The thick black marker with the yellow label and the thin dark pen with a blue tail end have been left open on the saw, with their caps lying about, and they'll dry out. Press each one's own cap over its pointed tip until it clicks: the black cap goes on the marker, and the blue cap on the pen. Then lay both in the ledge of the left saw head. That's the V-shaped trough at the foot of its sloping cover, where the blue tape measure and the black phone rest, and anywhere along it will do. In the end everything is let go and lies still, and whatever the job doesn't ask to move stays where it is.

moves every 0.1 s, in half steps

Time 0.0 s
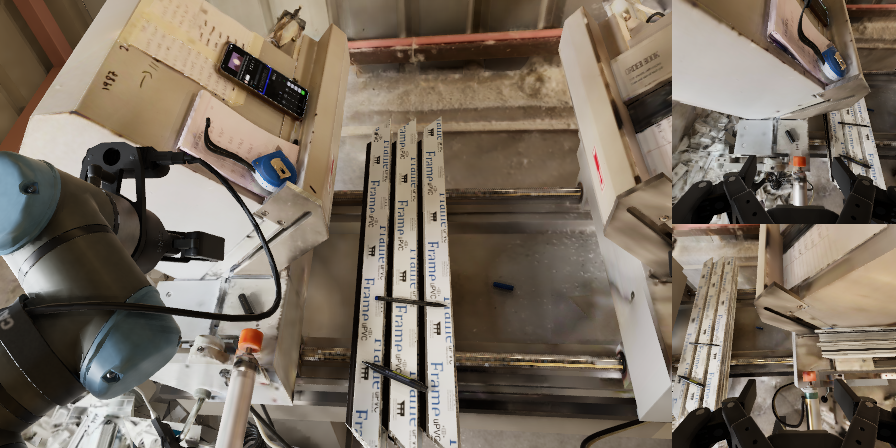C551 R592641334506588547599500488088 L435638352504587549600500491087

R490506504498496502460 L508508499498506502460
R479512508495492505460 L514518500496514503460
R473518509493488507460 L518524499497518505460
R473518509493488507462 L518526499496518503460
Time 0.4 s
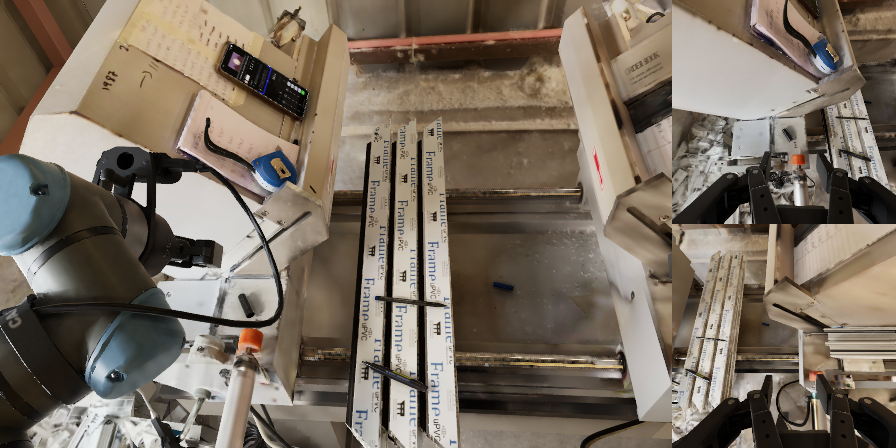C551 R589643335501589545600503493050 L437641352507588547599501483051

R473516509495488507478 L520524499497518505475
R473516511495488507485 L520524499497518505485
R473518509495488507500 L520524499497518505494
R473518509493488507500 L518524499496518503500
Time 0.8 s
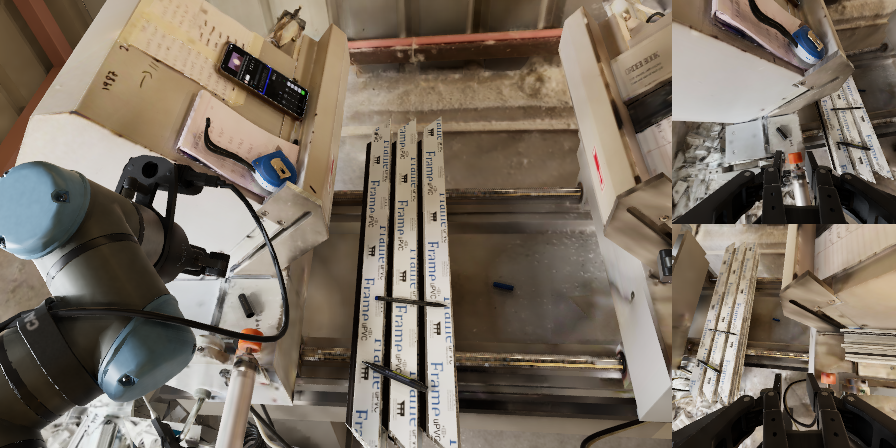C551 R584645337494590542600507500032 L441645351509589544596503473031

R473518509493488507500 L518524499496518503500
R473516511493488507500 L518526499496518503500
R473514511495488509500 L520524499497518505500
R473514511495488509500 L518524499497518505500
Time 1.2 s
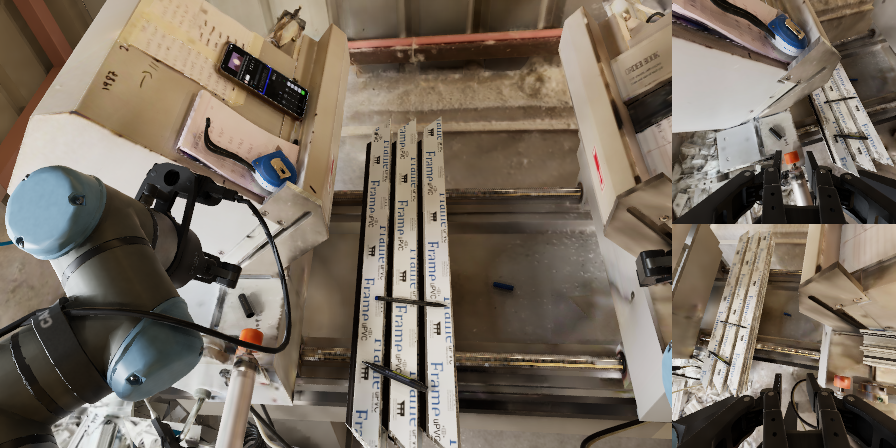C551 R578649339485592537599512508032 L445649351512590541592505461031

R475514510495488507500 L518524499497518505500
R475518508493488507500 L518524499496518503500
R473516511493488507500 L520524499496520503500
R473516511493488507500 L520524499496518503500
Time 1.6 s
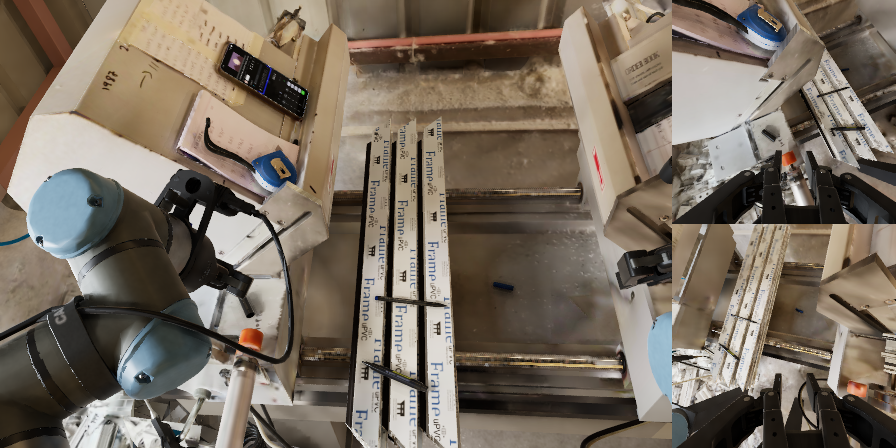C551 R574652340478592532597518515032 L448654351515592537587506450031

R473514511495488507500 L520526499499518504500
R473514511495488507500 L518524499499518504500
R473514511495488507500 L518524499499520504500
R473516511493488507500 L518524499496518503500
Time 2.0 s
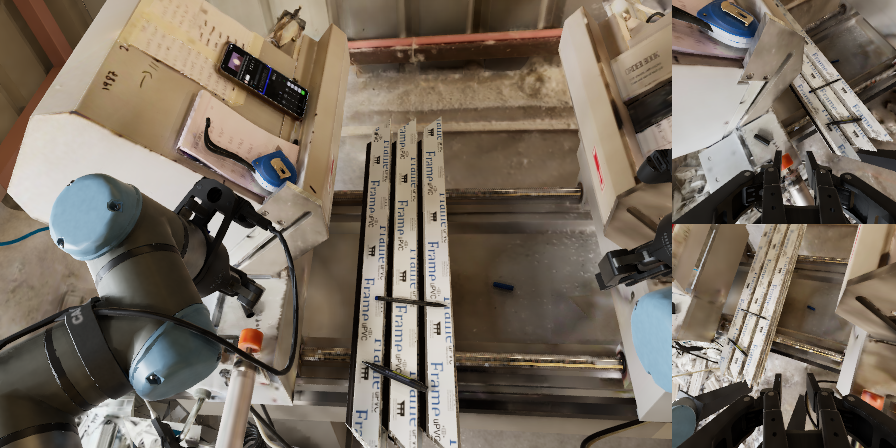C551 R569655342473592528595522521032 L451658351517592535581507442031

R473516511493488507500 L518524499496518503500
R473514511493488507500 L518524499496518503500
R473514511495488507500 L518524499499520504500
R473514511495488507500 L518526497499518504500
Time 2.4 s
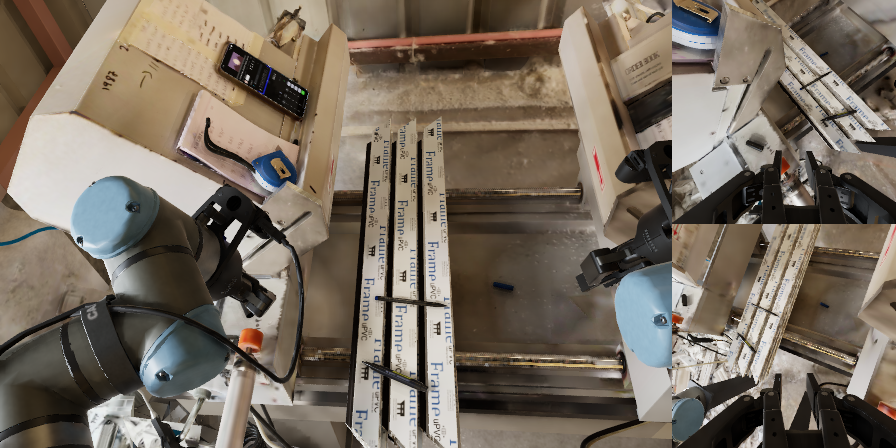C551 R564658344466592521592528528032 L455662350519593531572508431031

R474516512495488507500 L518524497498518502500
R474516512493488507500 L520524499496518503500
R473516511493488509500 L520524499496518503500
R473514511493488509500 L520524499496518503500
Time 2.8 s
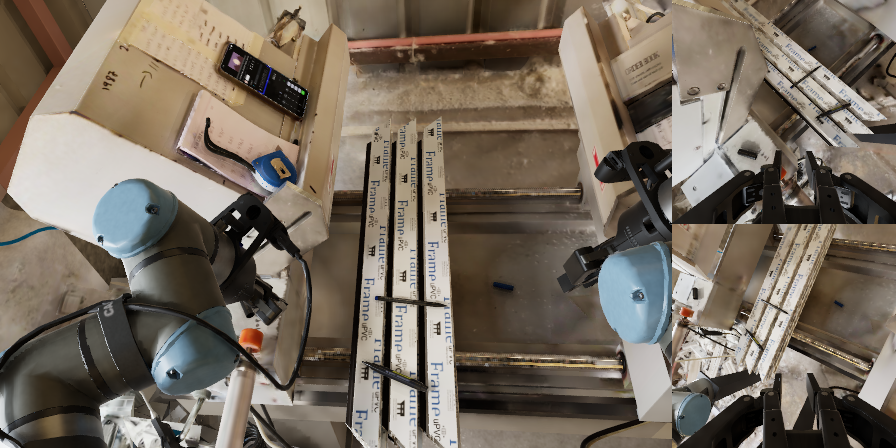C551 R559661346460590514588534534032 L459667350521594527564507423031

R476514512495488507500 L518524499498518502500
R476514512495488507500 L518524499498520502500
R474516512495488507500 L518526499498520502500
R473516511493488507500 L518524499498518502500
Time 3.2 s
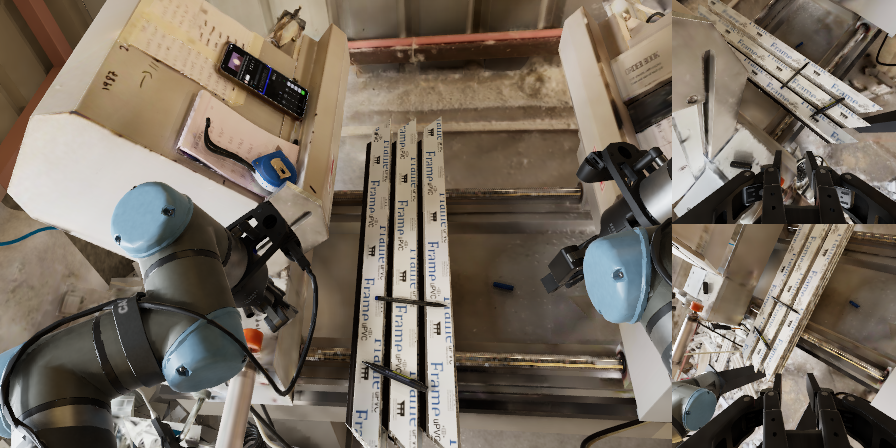C551 R554664348455589508583539539032 L462671350523595523554507416031

R474516512493488507500 L518524499498518502500
R474514512493488507500 L518524499499518504500
R474514512495488507500 L518524499498520502500
R473514511495488507500 L520524499498518502500
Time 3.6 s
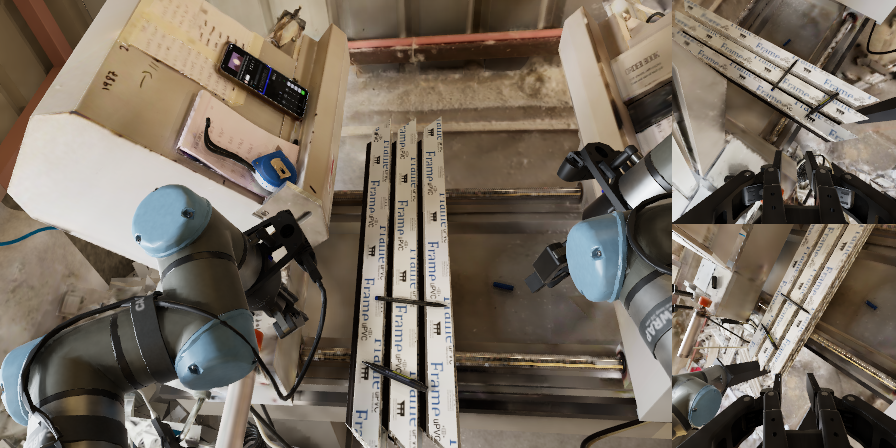C551 R550667350451587501578544544032 L465676350524595519544507410031

R474516512495488507500 L518524497498518502500
R474516512493488509500 L520524499498518502500
R474516512493486507500 L518524499498520502500
R474514512493486507500 L518524499496520503500
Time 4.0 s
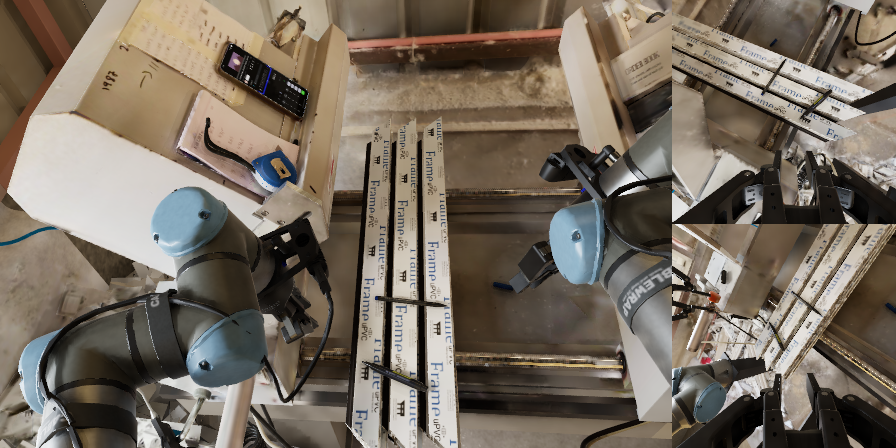C551 R545670352447584493572550548032 L469680349525596515533507406031

R474514514495488507500 L518524497498518502500
R474516514495488509500 L518524497498518502500
R474516512495488507500 L520524499498518502500
R474516512493488507500 L520526499498520502500
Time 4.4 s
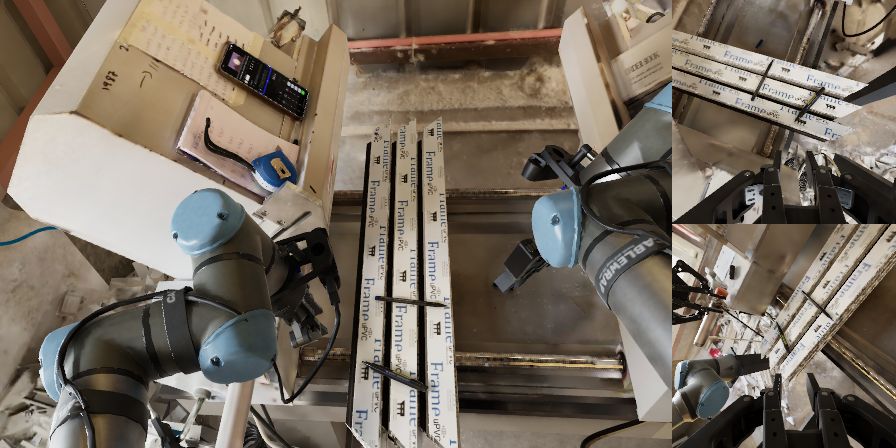C551 R541673354444582487567554551032 L472684349525596512523506403031

R474514512493488507500 L518526499498518502500
R474516514493488507500 L518524499498518500500
R474514514495488507500 L518524499498518500500
R474516514495488507500 L518524499498520502500
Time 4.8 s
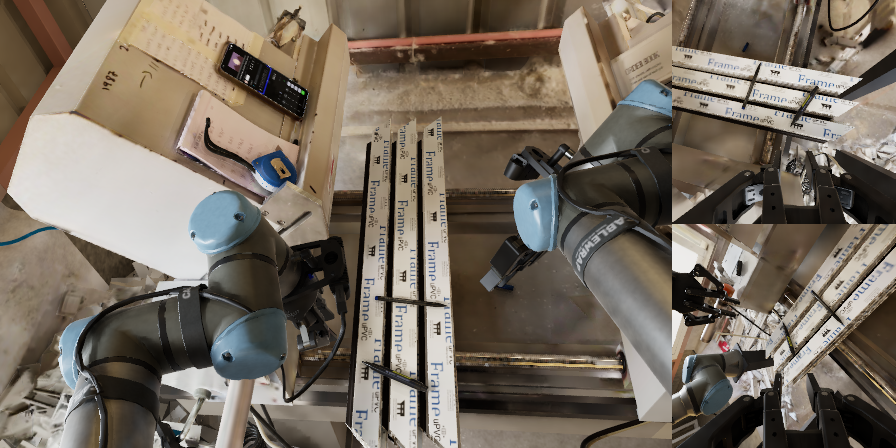C551 R536676357441578478559560554032 L476689349525596507510505401031

R476514512495488509500 L520524499498520502500
R476516512493488507500 L518524499498520502500
R476516514493488507500 L518524499498518500500
R474516514493488507500 L518524497498518500500
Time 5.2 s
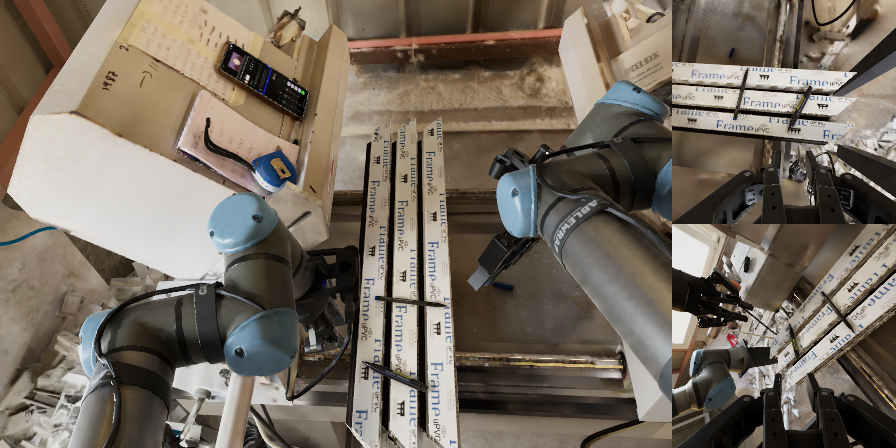C551 R532679359439574471552565556032 L479693349525597503498504400031

R474516514495488509500 L520524497498518500500
R474516514495488507500 L518524499498520502500
R474516514495486507500 L518524499498518502500
R476516514493486507500 L518524499498518502500
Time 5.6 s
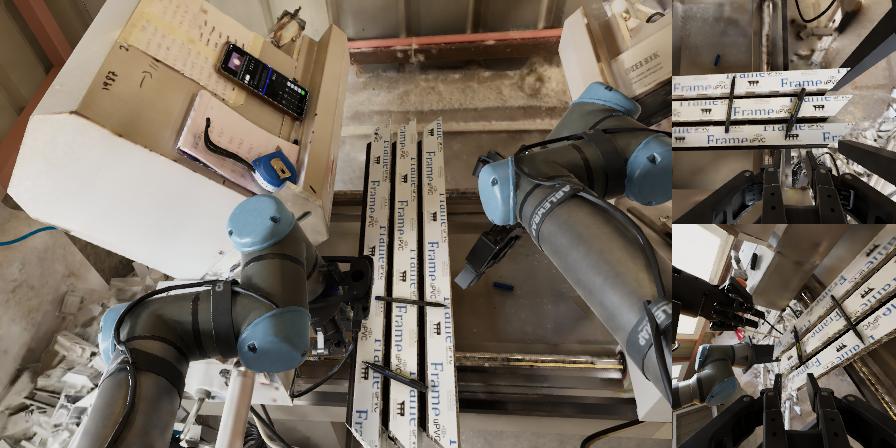C551 R528682361439571465546568557032 L482697348524597499487503401031

R476516514493488507500 L518522499500518500500
R476514514493490507500 L518524499498518500500
R478514514495490507500 L516522499498518500500
R480512513495490507500 L516518499498516500500
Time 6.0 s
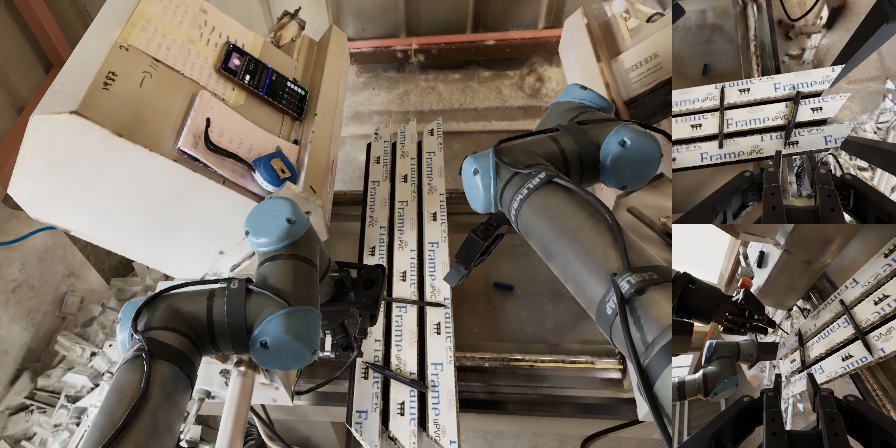C551 R523685364438566457537573557032 L486702348524597495475501403031

R484512511497490505500 L512514500500514500500
R483510509497492505500 L510512500500512500500
R485510509497492505500 L510512500500510500500
R485508509497494505500 L510512500500510500500
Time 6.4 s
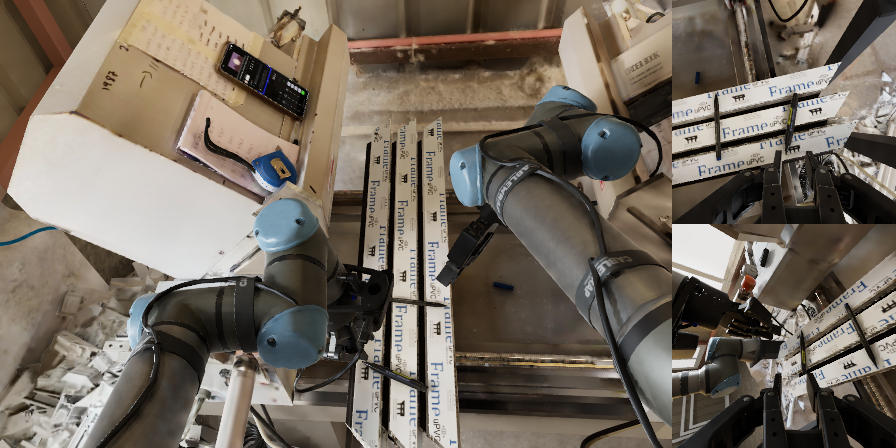C551 R521687366439563452532575557032 L488704348524597493468501405031

R487506508496494503500 L510512500500508502500
R489506506496496503500 L508512499498508502500
R491506506498496502500 L506510499498508500500
R491506506498496502500 L506508499500508500500
